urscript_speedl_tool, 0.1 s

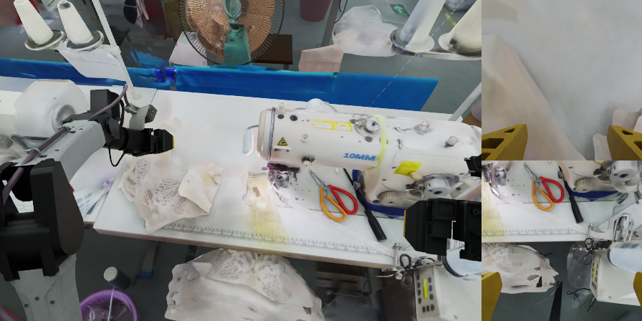R 288 348 144, 7 87 49, 99 -1 -13, 94. L -220 594 491, 51 74 45, 86 -47 -21, 57. Camera 670, 0 80 59, 100 0 0

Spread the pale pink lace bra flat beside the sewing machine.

speedl(in_tool([0.000, 0.000, 0.000, 0.00, 0.00, 0.00]), a=5) # right
rq_move(0) # right
speedl(in_tool([-0.103, 0.073, 0.017, -0.22, -0.19, -0.14]), a=5) # left
rq_move(103) # left
